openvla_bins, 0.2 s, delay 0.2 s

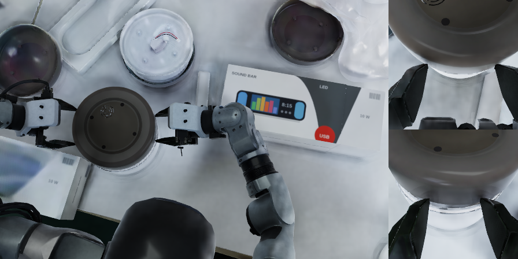R -71 -4 883, -89 10 45, 0 -98 21, 48. L -255 -6 869, 70 15 70, 0 98 -21, 67. Camera 978, 0 -21 -98

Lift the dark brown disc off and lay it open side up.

128 128 127 128 127 126 144 128 128 127 128 129 128 205
